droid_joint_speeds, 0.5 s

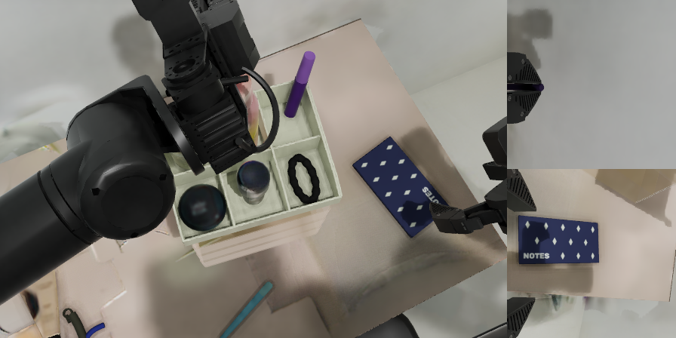R joints 47 -37 -24 -141 -54 64 -13, 259 -337 103, 43 8 -90, 20 -98 0, 100. L joints -69 28 -79 -110 107 4 73, 552 -67 353, 76 -23 -60, -10 -97 24, 9. Camera 162 42 922, 29 -13 -95, -40 -92 0

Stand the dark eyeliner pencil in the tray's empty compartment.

[0.00, 0.00, 0.00, 0.00, 0.00, 0.00, 0.00, 0.07, -0.02, -0.24, -0.47, -0.38, -0.83, 0.11, 0.44, 1.00]
